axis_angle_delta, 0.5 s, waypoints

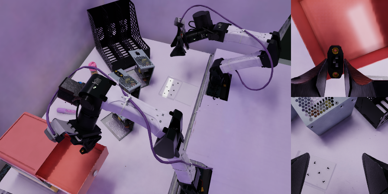R 266 -278 188, 87 28 -40, 24 -96 -13, 82. L 381 376 266, 22 58 -78, 89 -44 -8, 24. Camera 84 595 942, 21 -57 -80, -94 -35 0

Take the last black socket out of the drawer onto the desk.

right position: 0.0 0.0 0.0; rotation: -0.14 -0.91 0.39 0.1
left position: -5.5 -6.7 5.6; rotation: -0.14 -0.01 -0.99 40.7; gripper: 1.8
